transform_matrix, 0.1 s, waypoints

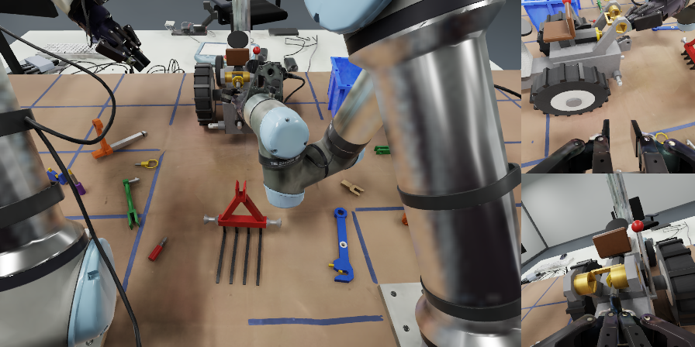R 553 10 180, 93 25 -25, 16 -93 -32, 0. L 623 255 225, -17 -66 -73, -97 23 3, 26. Camera -127 -1 562, 71 -5 -70, -5 -100 1
right matrix: 0.316 0.164 0.934 0.553 -0.257 -0.933 0.251 0.010 0.913 -0.320 -0.253 0.180; gripper: 0.000
left matrix: -0.147 -0.974 -0.173 0.623 -0.716 0.226 -0.660 0.255 0.682 0.027 -0.731 0.225; gripper: 0.026

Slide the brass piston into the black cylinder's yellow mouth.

right matrix: 0.321 0.163 0.933 0.564 -0.259 -0.933 0.252 0.010 0.911 -0.322 -0.257 0.181
left matrix: -0.144 -0.975 -0.169 0.623 -0.718 0.220 -0.660 0.255 0.681 0.027 -0.732 0.225
